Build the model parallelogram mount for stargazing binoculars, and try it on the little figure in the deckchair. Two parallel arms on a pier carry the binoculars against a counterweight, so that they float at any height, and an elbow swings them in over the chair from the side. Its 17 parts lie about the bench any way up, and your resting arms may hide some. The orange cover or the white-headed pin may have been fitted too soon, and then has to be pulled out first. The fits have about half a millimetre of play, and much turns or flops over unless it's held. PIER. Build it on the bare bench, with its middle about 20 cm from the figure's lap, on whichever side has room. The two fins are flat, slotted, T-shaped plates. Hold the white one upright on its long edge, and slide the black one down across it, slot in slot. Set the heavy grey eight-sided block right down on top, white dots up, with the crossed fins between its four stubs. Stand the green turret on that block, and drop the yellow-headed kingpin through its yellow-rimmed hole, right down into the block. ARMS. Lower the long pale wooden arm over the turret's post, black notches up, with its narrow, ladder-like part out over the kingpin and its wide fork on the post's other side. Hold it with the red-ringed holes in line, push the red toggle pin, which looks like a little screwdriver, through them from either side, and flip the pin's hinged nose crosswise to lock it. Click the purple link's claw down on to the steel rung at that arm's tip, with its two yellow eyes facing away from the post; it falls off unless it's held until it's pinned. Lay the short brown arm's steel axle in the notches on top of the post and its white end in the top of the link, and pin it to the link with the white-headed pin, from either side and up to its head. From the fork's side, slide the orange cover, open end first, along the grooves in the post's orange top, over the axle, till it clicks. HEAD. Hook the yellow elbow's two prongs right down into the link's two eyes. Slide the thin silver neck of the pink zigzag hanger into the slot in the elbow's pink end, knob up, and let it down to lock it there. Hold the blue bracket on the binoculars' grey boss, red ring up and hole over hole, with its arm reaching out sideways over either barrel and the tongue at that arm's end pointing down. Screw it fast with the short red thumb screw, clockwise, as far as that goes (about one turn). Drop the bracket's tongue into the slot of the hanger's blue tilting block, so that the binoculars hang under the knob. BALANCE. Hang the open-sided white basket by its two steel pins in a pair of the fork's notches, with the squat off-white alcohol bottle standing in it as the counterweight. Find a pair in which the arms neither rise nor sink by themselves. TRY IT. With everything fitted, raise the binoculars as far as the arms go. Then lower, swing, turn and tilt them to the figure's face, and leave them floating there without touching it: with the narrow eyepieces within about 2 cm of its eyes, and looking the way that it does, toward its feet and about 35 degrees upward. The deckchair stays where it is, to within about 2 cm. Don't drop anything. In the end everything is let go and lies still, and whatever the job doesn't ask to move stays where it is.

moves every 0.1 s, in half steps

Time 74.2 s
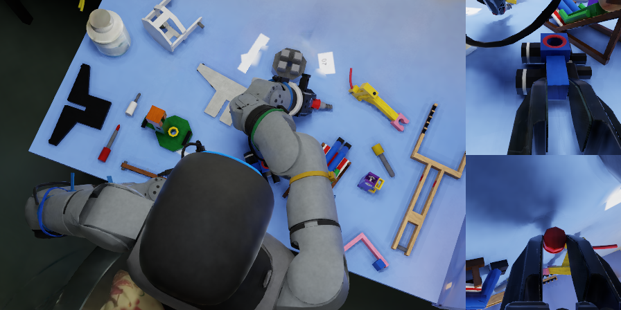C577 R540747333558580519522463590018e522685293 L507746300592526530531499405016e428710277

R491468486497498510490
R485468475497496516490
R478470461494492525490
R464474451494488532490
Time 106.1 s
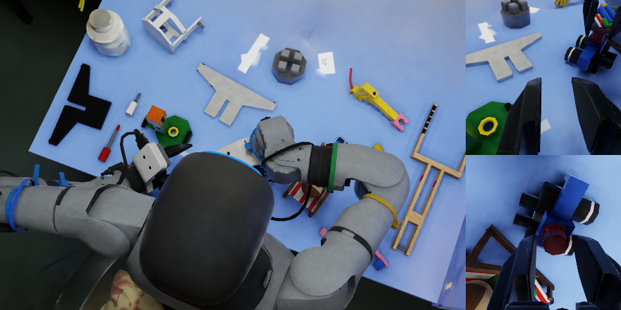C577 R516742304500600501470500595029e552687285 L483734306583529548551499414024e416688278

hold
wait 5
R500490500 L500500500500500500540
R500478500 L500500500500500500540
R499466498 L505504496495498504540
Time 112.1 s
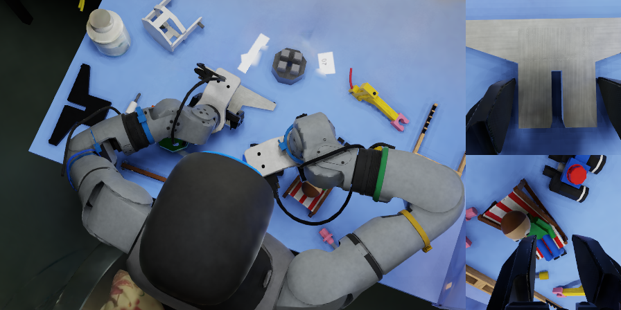C577 R528722299500600501470499595029e563667277 L496752334528582549587500451063e442709301

L500500500500498500460
L500500500500500500460
L500500500500500500460
L500500500500500500460
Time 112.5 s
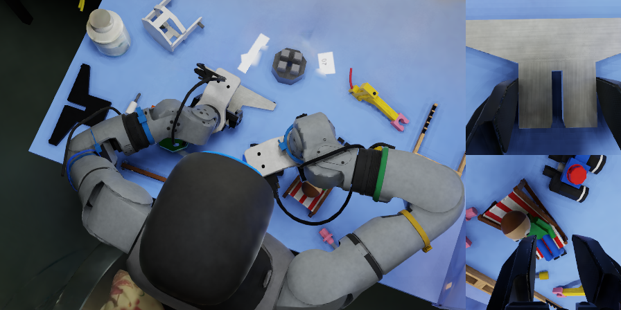C577 R528722299500600501470499595029e563667277 L496752334528582549587500451060e442709301

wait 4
L497500492
L497498484
L494498470
L491498463
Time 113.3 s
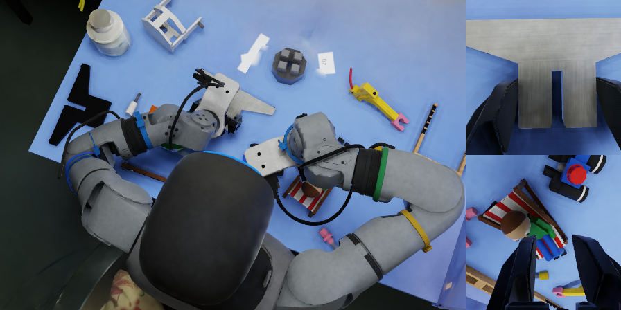C577 R528722299500600501470499595029e563667277 L496752331528582549587500451060e441710299

L491498463
L492498465
L495500474
L495500480
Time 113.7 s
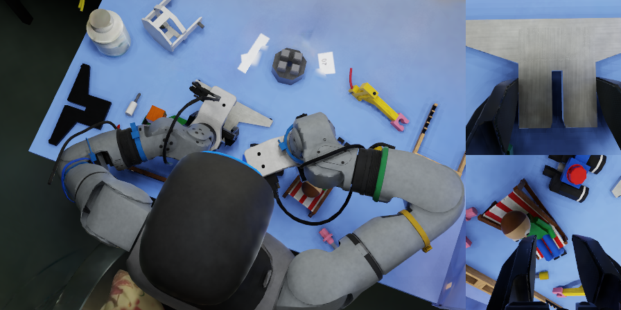C577 R528722299500600501470499595029e563667277 L494752325528582549587500451060e439711296

L499500490
L498500494
hold
hold
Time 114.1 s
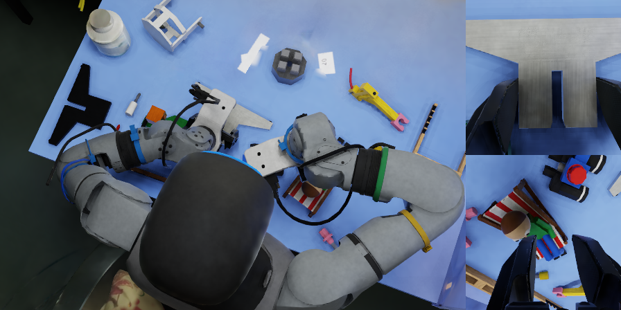C577 R528722299500600501470499595029e563667277 L494752325528582549587500451060e439711295

L500500500500500500521
L500500500500500500521
L500500500500500500518
hold
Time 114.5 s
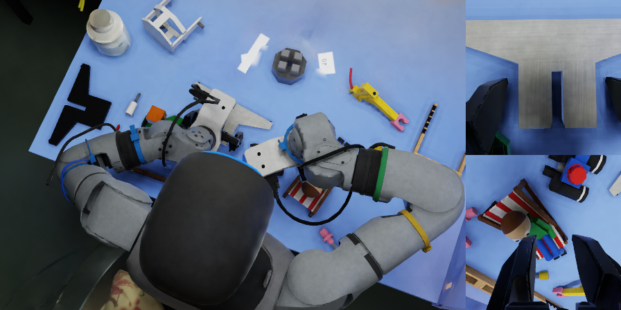C577 R528722299500600501470499595029e563667277 L494752325528582549587499451079e439711295

hold
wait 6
L496492495
L492484490
L492476484
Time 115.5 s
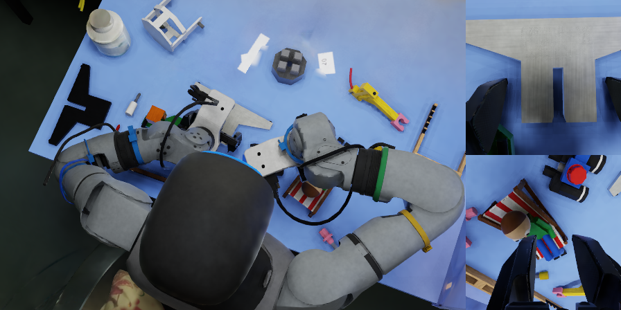C577 R528722299500600501470499595029e563667277 L493751324528582550587500451079e438711295

L492470482
L492470484500506500500
L493472486500512500500
L500478494501526504500
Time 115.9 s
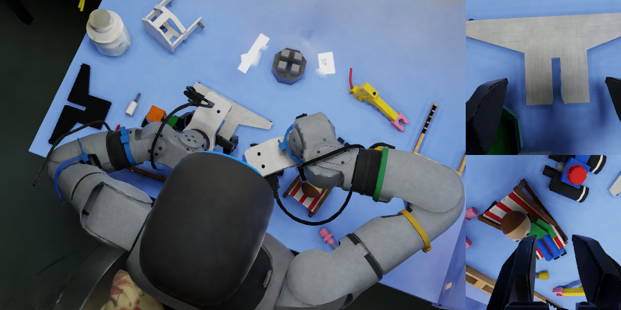C577 R528722299500600501470499595029e563667277 L492746322530582549585502447079e435708296

L508482504502538506500
L512488511503554508500
L513494513501562510500
L510498516505562513500
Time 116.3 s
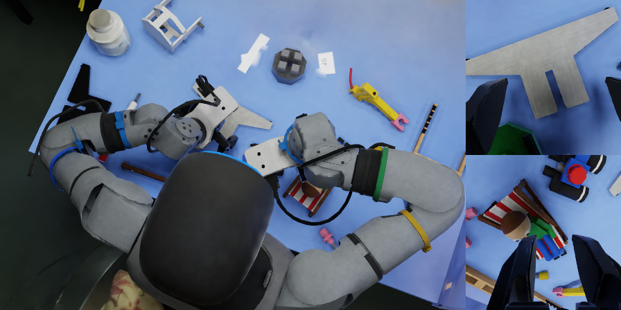C577 R528722299500600501470499595029e563667277 L495743323541582540563505423079e435702302

L508502516505558513500
L503504516505554513500
L502504518504550511500
L502502518504548511500
